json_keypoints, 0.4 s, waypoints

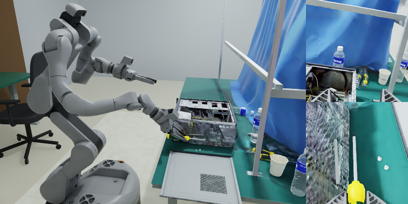R 636 -76 65, 66 29 -69, -5 -90 -43, 20. L 442 7 356, 97 -8 -25, -4 -99 16, 58. Base. Camera 662 -1264 703, -16 93 -34, 99 17 0
{"right": {"points": [556.1, -110.7, 147.9, 636.8, -58.3, 73.4, 634.6, -94.5, 56.3]}, "left": {"points": [325.7, 16.2, 385.2, 440.1, -31.6, 361.7, 443.2, 45.5, 349.5]}, "base": [0.0, 0.0, 0.000]}

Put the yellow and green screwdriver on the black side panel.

{"right": {"points": [571.1, -167.3, 145.9, 653.9, -124.4, 69.0, 650.6, -150.3, 56.5]}, "left": {"points": [326.0, 16.3, 385.1, 440.3, -32.5, 361.7, 443.5, 46.3, 349.1]}, "base": [0.0, 0.2, 0.003]}
